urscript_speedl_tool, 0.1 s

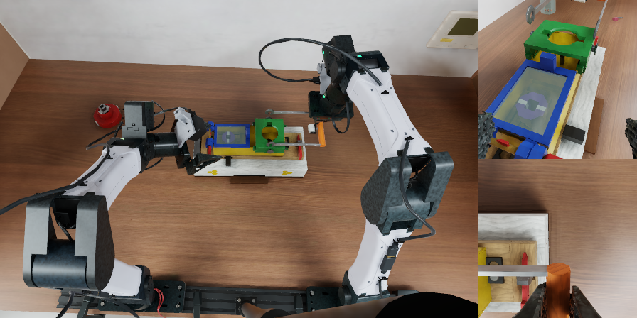R 228 663 458, -2 98 20, 100 2 0, 14. L -55 664 382, 89 37 28, 30 0 -95, 89. Camera 836, 2 89 45, 100 -2 0

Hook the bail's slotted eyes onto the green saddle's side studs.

speedl(in_tool([0.000, 0.000, 0.000, 0.00, 0.00, 0.00]), a=5) # right
rq_move(255) # right
speedl(in_tool([0.000, 0.000, 0.000, 0.00, 0.00, 0.00]), a=5) # left
rq_move(1) # left
